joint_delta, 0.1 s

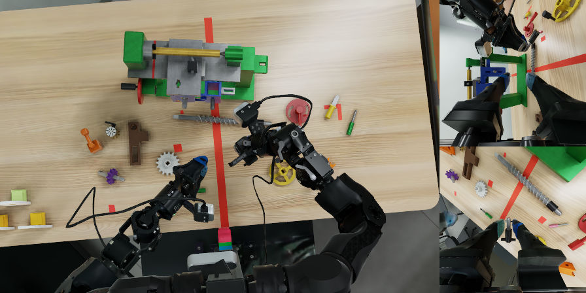R joints 33 33 -52 81 67 1 -64, 284 -57 107, 6 46 -89, 48 -79 -38, 14. L joints 5 -44 45 104 49 1 -1, 250 31 159, 64 -68 -36, -42 8 -91, 31. Camera 175 0 1470, 8 -1 -100, -9 -100 0

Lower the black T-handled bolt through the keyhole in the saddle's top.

R501493531495528427494486 L468545546488609470539499
